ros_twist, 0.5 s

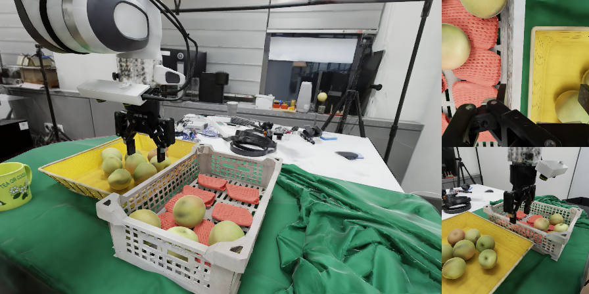R 452 51 152, 0 2 -100, -7 100 2, 81. Camera 93 -297 357, 86 38 -34, 42 -91 5

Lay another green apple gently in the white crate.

twist: {linear: {x: 0.017, y: 0.108, z: -0.019}, angular: {x: 0.01, y: -0.01, z: 0.01}}
gripper: {position: 0.082}
